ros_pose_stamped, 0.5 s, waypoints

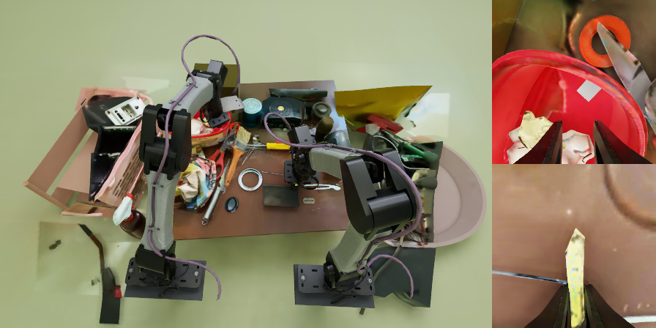R 311 -145 14, 23 1 -97, 2 -100 0, 11. L 492 127 60, 20 -4 -98, -85 -50 -16, 22. Camera -107 9 850, 48 1 -87, 4 -100 0
right_pose: {position: {x: 0.3113, y: -0.1448, z: 0.0140}, orientation: {x: -0.993, y: -0.008, z: -0.116, w: 0.003}}
right_gripper: {position: 0.0110}
left_pose: {position: {x: 0.4921, y: 0.1271, z: 0.0598}, orientation: {x: -0.860, y: 0.500, z: -0.098, w: 0.036}}
left_gripper: {position: 0.0216}

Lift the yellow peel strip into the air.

right_pose: {position: {x: 0.3055, y: -0.1456, z: 0.0089}, orientation: {x: -0.995, y: -0.010, z: -0.102, w: 0.005}}
right_gripper: {position: 0.0000}
left_pose: {position: {x: 0.4940, y: 0.1267, z: 0.0619}, orientation: {x: -0.860, y: 0.499, z: -0.101, w: 0.037}}
left_gripper: {position: 0.0220}
